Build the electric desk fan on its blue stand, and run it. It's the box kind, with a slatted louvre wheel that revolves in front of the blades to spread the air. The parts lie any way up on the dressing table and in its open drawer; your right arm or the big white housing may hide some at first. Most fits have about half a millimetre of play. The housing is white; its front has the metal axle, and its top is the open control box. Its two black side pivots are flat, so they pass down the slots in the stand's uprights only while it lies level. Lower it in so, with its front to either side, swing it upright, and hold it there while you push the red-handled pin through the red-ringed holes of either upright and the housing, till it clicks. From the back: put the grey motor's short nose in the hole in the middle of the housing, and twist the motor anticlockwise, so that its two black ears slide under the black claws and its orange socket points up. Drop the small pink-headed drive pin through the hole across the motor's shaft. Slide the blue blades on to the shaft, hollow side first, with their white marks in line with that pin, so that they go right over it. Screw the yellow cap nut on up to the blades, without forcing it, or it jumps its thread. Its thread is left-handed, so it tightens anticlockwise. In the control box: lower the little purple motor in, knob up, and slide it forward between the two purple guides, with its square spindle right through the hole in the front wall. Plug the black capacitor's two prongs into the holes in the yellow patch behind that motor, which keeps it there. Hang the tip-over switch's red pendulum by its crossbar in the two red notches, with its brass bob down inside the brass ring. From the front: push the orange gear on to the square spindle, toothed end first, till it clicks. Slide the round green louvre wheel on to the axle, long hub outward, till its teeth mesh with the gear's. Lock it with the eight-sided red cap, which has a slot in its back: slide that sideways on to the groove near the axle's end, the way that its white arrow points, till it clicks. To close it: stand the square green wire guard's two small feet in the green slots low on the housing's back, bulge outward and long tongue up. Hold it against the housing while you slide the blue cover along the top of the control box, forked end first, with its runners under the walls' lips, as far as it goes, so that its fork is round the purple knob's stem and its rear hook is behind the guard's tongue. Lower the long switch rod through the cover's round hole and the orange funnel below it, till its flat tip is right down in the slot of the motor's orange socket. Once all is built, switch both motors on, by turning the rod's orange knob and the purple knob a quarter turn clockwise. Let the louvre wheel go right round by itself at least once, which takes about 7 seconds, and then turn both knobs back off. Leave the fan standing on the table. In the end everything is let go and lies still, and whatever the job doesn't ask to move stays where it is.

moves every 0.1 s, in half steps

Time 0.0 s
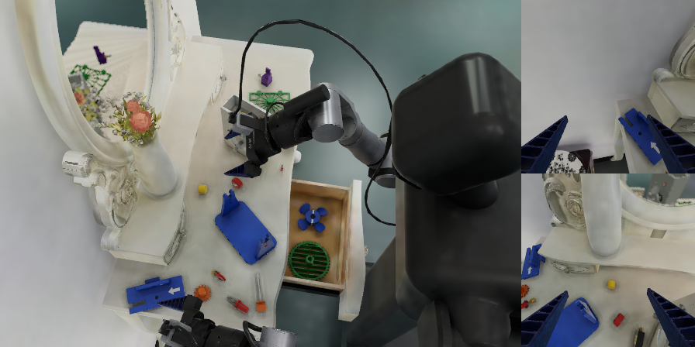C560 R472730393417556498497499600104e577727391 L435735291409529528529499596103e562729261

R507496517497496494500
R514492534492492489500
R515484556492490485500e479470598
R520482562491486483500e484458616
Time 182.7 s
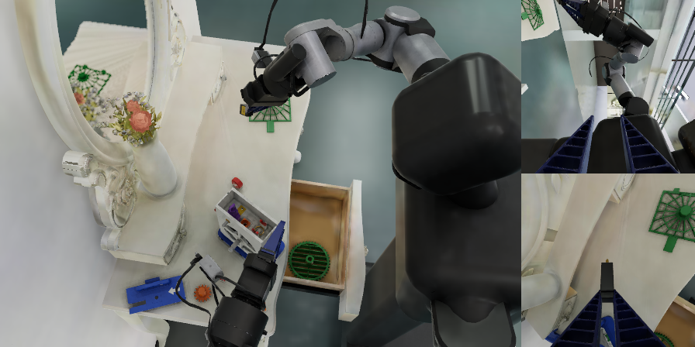C560 R486726424453586521586539531016e572681444 L506689330535500594500400500036e517657224

R488460447475522496490
R493472440475520496490
R494480436475522494490e456484493
R494484434475522494490e459476494
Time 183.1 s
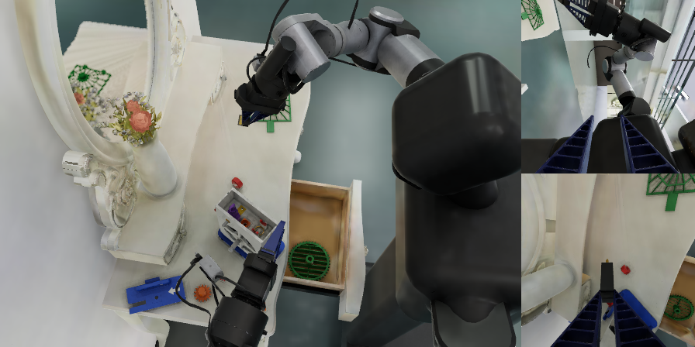C560 R485721411460591511592540508016e562679442 L506689330535500594500400500036e517657224

R494484438475520494490
R496484436473522494490
R494484436475522494490
R496486434475520494490e472480492
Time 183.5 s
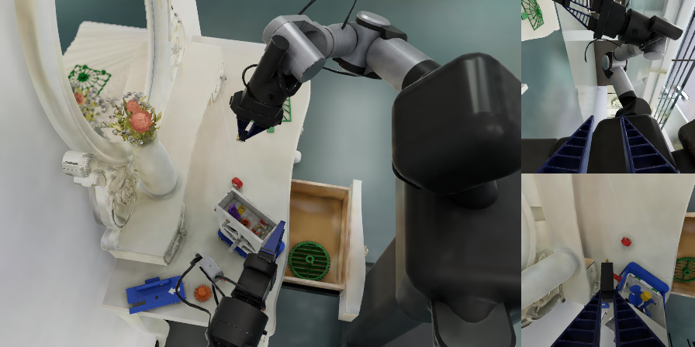C560 R484717397465594499593534484016e554679438 L506689330535500594500400500036e517657224

R496486434473522494490e479472497
R495484440475522494490
R496484436475522494490
R496486434474522492490
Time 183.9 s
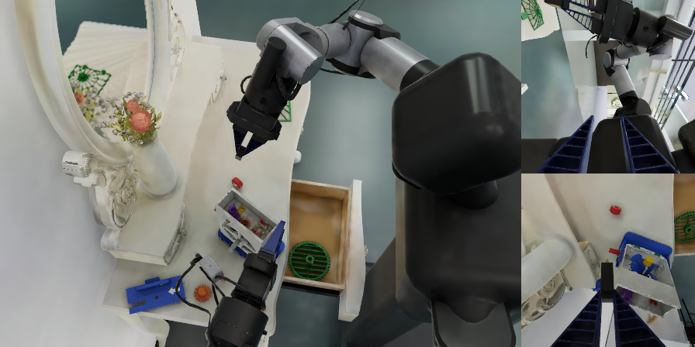C560 R483714383468594486589525462016e549677437 L506689330535500594500400500036e517657224

R496486434474520492490e483484495
R496486436475520494490e490480500
R497488442477520496490
R500494460485512496490
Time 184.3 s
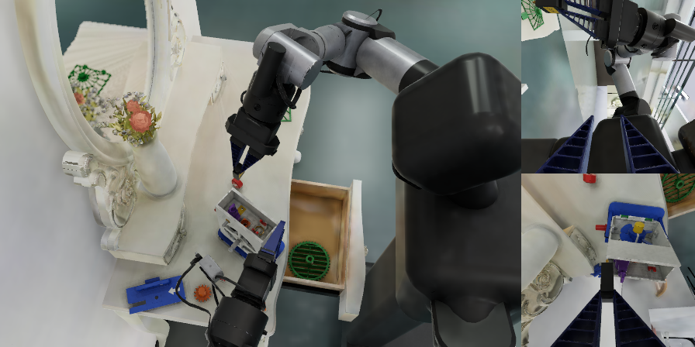C560 R482711371469592474583512446016e546676435 L506689330535500594500400500036e517657224

R499496466488510498490
R498496464485512496490e496496499
R500498464488510498490e496494499
R498498474491508497490
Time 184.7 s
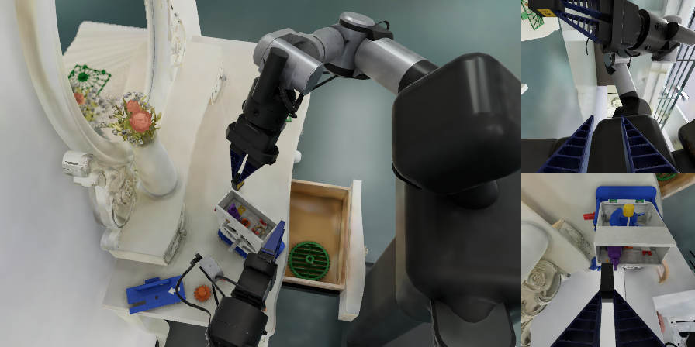C560 R482710364469590468578505438016e545676434 L506689330535500594500400500036e517657224

R499504480494502499490
R498510486
R500514490
R503512491500502498490
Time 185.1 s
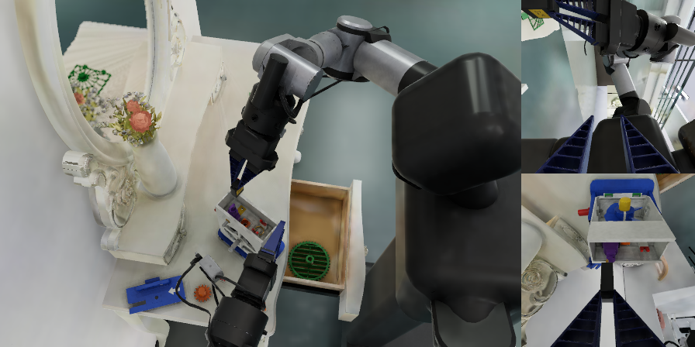C560 R482712361469589467578504437016e544678433 L506689330535500594500400500036e517657224

R501512492
R501512492
R501512492498500500490
R501508494
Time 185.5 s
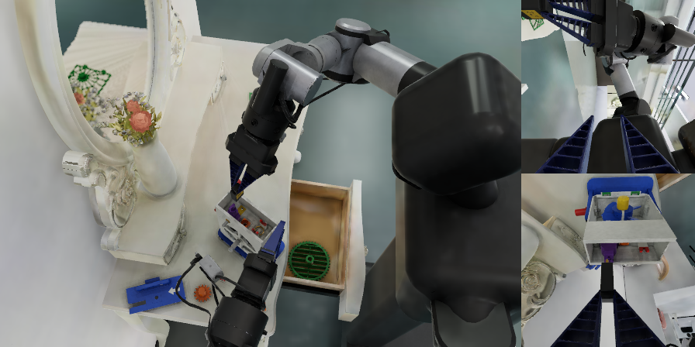C560 R482714360469589466577503437016e544679432 L506689330535500594500400500036e517657224

R502504498
hold
hold
R502510502496500503490
R505518503495500505490
